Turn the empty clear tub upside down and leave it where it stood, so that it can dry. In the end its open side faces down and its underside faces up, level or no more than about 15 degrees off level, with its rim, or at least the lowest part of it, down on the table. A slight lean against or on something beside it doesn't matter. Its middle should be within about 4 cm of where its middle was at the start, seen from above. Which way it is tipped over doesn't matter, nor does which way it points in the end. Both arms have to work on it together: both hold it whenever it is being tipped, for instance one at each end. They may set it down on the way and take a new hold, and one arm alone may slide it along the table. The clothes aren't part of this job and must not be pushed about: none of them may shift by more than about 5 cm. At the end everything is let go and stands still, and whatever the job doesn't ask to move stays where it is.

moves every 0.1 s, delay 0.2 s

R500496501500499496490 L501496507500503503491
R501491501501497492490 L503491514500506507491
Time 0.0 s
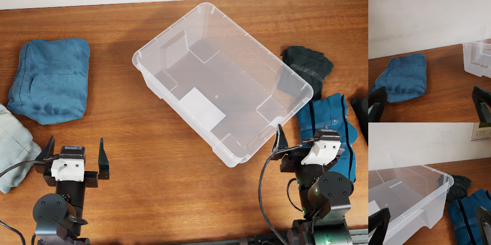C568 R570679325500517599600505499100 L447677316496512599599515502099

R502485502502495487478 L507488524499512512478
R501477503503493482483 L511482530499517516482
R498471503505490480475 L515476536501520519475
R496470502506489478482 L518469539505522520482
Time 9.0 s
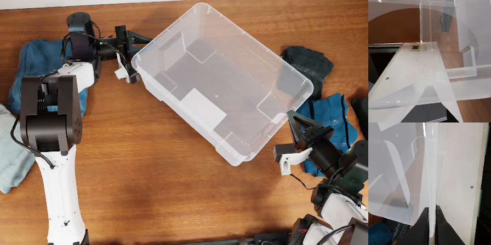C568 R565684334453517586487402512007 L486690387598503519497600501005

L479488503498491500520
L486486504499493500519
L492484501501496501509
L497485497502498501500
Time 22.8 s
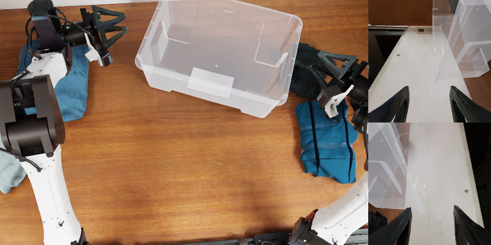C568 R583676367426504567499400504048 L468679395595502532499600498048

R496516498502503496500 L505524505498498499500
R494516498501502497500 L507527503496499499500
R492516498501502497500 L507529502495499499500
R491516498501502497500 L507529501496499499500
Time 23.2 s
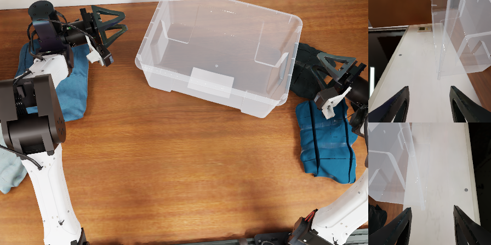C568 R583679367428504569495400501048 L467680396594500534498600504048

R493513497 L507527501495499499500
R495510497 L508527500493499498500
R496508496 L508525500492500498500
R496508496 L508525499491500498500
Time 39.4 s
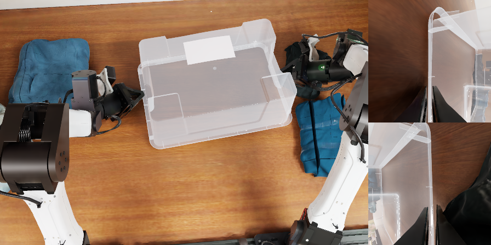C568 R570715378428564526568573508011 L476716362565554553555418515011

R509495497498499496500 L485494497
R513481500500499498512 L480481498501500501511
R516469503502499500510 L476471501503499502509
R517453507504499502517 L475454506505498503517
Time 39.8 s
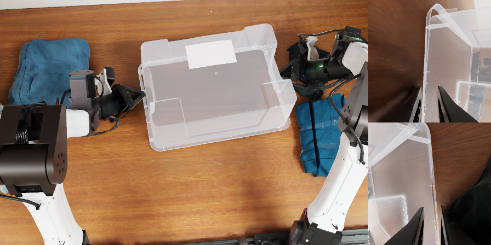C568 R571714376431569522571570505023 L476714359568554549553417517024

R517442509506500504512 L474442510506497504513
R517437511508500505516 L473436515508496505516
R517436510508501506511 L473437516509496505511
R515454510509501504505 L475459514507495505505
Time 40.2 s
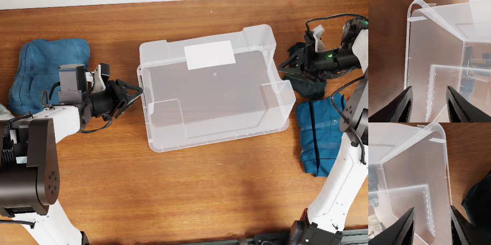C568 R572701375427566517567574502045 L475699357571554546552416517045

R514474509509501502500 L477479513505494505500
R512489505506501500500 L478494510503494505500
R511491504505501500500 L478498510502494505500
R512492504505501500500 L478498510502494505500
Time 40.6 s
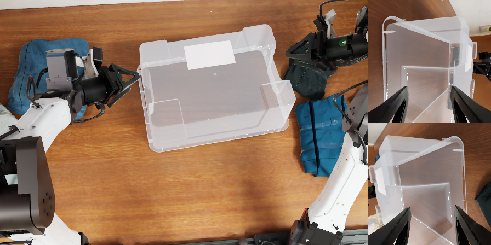C568 R573691377425563520565576505050 L474690358571551547552416513050

R512492504505501500500 L478498510502494505500
R510494503504501499500 L482498509502495505500
R506497502 L488499507502496504500
R502498501 L493501504501497503500
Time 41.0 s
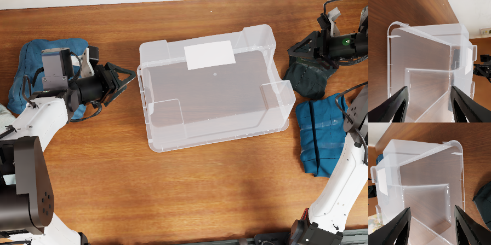C568 R576690378425562522565576507050 L470689360569552550553416513050

R501498501 L496501502
L498500502
hold
hold
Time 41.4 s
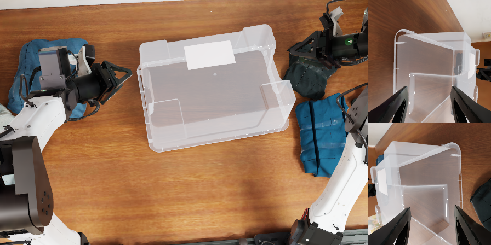C568 R576689378425562523565576508050 L469690361567554552555418514050

hold
hold
hold
hold
hold
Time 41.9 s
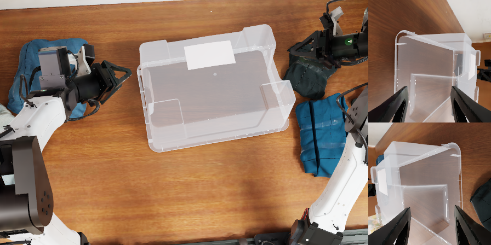C568 R576689378425562523565576508050 L469690361566554552555418514050

hold
hold
hold
hold
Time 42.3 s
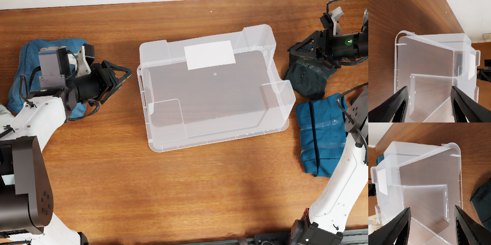C568 R576689378425562523565576508050 L469690361566554552555418514050

hold
hold
hold
hold
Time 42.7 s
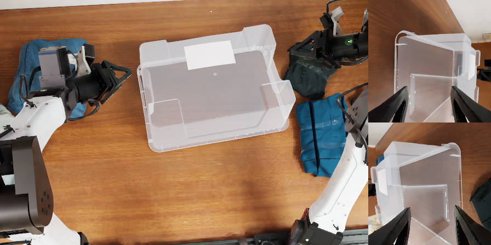C568 R576689378425562523565576508050 L469690361566554552555418514050

done
